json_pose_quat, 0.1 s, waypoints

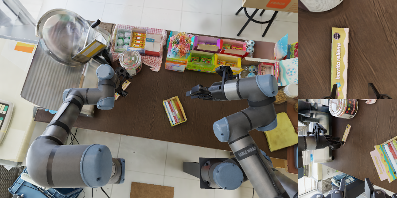R 339 -158 341, 9 70 -71, -8 -70 -71, 33. L 433 202 56, 1 -7 -100, -55 -83 5, 51. Camera 66 6 1203, 28 2 -96, 3 -100 -1
{"right": {"position": [0.339, -0.158, 0.341], "rotation": [0.382, -0.922, 0.057, -0.028], "gripper": 0.033}, "left": {"position": [0.433, 0.202, 0.056], "rotation": [0.031, 0.957, -0.287, 0.013], "gripper": 0.051}}

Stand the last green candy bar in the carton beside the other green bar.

{"right": {"position": [0.338, -0.159, 0.341], "rotation": [0.384, -0.921, 0.058, -0.025], "gripper": 0.032}, "left": {"position": [0.432, 0.232, 0.032], "rotation": [-0.001, 0.951, -0.309, 0.000], "gripper": 0.050}}
